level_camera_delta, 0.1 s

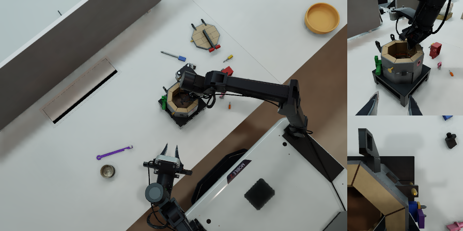R 57 1063 341, -22 94 25, 76 1 65, 19. L -27 976 95, 18 20 96, 98 2 -18, 33. Camera 1200, -2 98 22, 100 2 0

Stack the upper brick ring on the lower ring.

R501502500500500499513 L500500500500500500499
